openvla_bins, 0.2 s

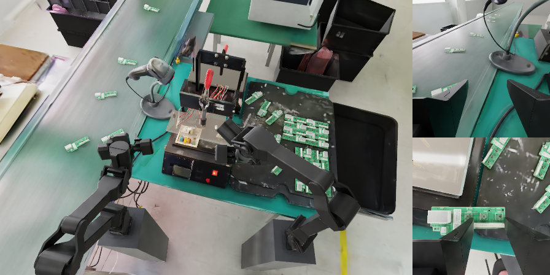R 124 75 881, 3 23 97, 100 2 -3, 36. L -296 -1 940, -14 -63 76, 99 -11 9, 50. Camera 942, 2 -50 -87

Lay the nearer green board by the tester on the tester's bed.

101 130 133 138 137 144 85 128 128 128 128 128 128 149
